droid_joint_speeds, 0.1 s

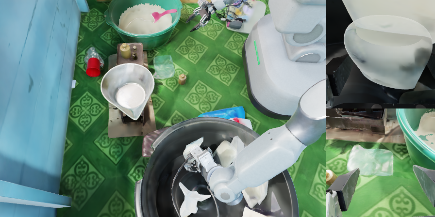R joints -41 25 -52 119 61 2 42, 381 -165 227, 73 24 -64, 31 -95 0, 72. L joints 25 -25 60 -40 -57 -21 58, 357 509 108, 22 -53 -82, -80 -58 17, 84. Camera 483 774 1015, 2 -47 -88, -100 -5 1

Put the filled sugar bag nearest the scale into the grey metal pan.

[0.00, 0.00, 0.00, 0.00, 0.00, 0.00, 0.00, 0.29, -0.36, 0.56, -0.06, -0.78, 0.15, 0.44, 0.03, 0.57]
